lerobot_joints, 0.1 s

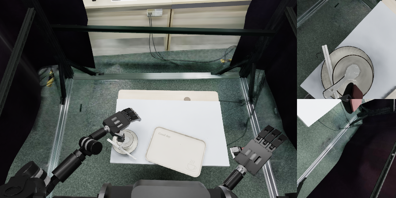R joints 96 -77 -132 -110 -91 87 62, 354 -483 373, 93 -1 -36, -1 -100 2, 117, tips -37 84 167, 68 210 227, 66 239 202, 64 257 170. L joints 50 70 145 67 102 14 45, 514 225 132, -28 -74 -61, -89 -4 46, 122, tips -35 -91 163, 69 -223 214, 65 -250 189, 63 -267 155. Camera -5 42 1524, 49 2 -87, 3 -100 0
{"right_j1.pos": 95.9, "right_j2.pos": -77.0, "right_j3.pos": -132.3, "right_j4.pos": -109.6, "right_j5.pos": -90.8, "right_j6.pos": 86.7, "right_j7.pos": 62.2, "right_grip.pos": 100, "right_thumb_x.pos": -37.4, "right_thumb_y.pos": 84.5, "right_thumb_z.pos": 166.9, "right_index_x.pos": 68.2, "right_index_y.pos": 210.3, "right_index_z.pos": 226.8, "right_middle_x.pos": 66.0, "right_middle_y.pos": 238.6, "right_middle_z.pos": 202.5, "right_ring_x.pos": 64.1, "right_ring_y.pos": 257.3, "right_ring_z.pos": 169.9, "left_j1.pos": 50.1, "left_j2.pos": 70.1, "left_j3.pos": 145.0, "left_j4.pos": 66.8, "left_j5.pos": 101.6, "left_j6.pos": 14.2, "left_j7.pos": 45.4, "left_grip.pos": 100, "left_thumb_x.pos": -35.1, "left_thumb_y.pos": -91.3, "left_thumb_z.pos": 163.0, "left_index_x.pos": 69.5, "left_index_y.pos": -223.1, "left_index_z.pos": 214.2, "left_middle_x.pos": 65.4, "left_middle_y.pos": -250.1, "left_middle_z.pos": 188.6, "left_ring_x.pos": 62.8, "left_ring_y.pos": -267.3, "left_ring_z.pos": 155.2}

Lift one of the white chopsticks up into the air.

{"right_j1.pos": 95.9, "right_j2.pos": -77.0, "right_j3.pos": -132.3, "right_j4.pos": -109.6, "right_j5.pos": -90.8, "right_j6.pos": 86.7, "right_j7.pos": 62.2, "right_grip.pos": 100, "right_thumb_x.pos": -37.4, "right_thumb_y.pos": 84.5, "right_thumb_z.pos": 166.9, "right_index_x.pos": 67.9, "right_index_y.pos": 210.3, "right_index_z.pos": 226.8, "right_middle_x.pos": 66.0, "right_middle_y.pos": 238.6, "right_middle_z.pos": 202.5, "right_ring_x.pos": 63.7, "right_ring_y.pos": 257.2, "right_ring_z.pos": 169.8, "left_j1.pos": 46.7, "left_j2.pos": 70.9, "left_j3.pos": 145.3, "left_j4.pos": 63.0, "left_j5.pos": 103.8, "left_j6.pos": 20.2, "left_j7.pos": 38.3, "left_grip.pos": 100, "left_thumb_x.pos": -35.0, "left_thumb_y.pos": -91.3, "left_thumb_z.pos": 163.1, "left_index_x.pos": 69.7, "left_index_y.pos": -223.1, "left_index_z.pos": 214.2, "left_middle_x.pos": 64.9, "left_middle_y.pos": -250.0, "left_middle_z.pos": 188.6, "left_ring_x.pos": 62.8, "left_ring_y.pos": -267.3, "left_ring_z.pos": 155.2}
